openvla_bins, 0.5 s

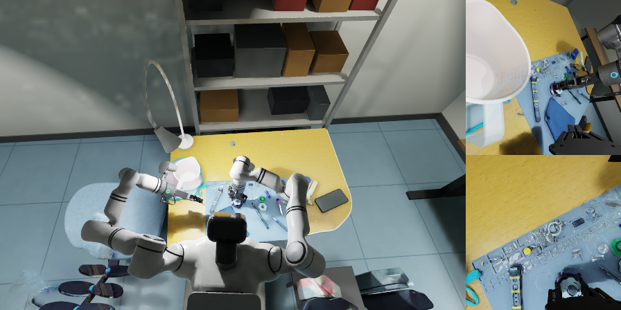R 22 218 1236, -3 53 85, 93 33 -18, 38. L -142 200 1116, 75 37 55, 61 -6 -79, 4. Camera 1195, 3 -53 -85

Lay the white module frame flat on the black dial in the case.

128 129 129 128 128 128 113 128 128 128 128 128 128 12
